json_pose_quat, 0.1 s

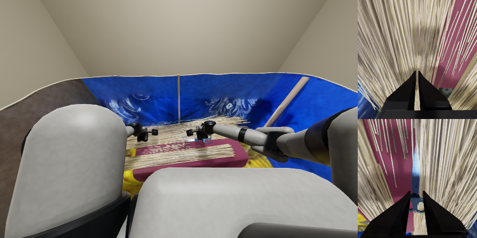R 498 -103 39, 11 1 -99, 99 11 11, 28. L 481 317 23, 4 1 -100, -98 -18 -4, 5. Base. Camera 63 58 697, 69 0 -72, 0 -100 0
{"right": {"position": [0.498, -0.103, 0.039], "rotation": [0.036, 0.665, 0.745, 0.039], "gripper": 0.028}, "left": {"position": [0.481, 0.317, 0.023], "rotation": [0.016, -0.768, 0.641, -0.013], "gripper": 0.005}, "base": [0.000, 0.000, 0.000]}

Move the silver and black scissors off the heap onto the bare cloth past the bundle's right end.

{"right": {"position": [0.496, -0.106, 0.030], "rotation": [0.036, 0.666, 0.744, 0.037]}, "left": {"gripper": 0.004}, "base": [0.000, 0.000, -0.001]}
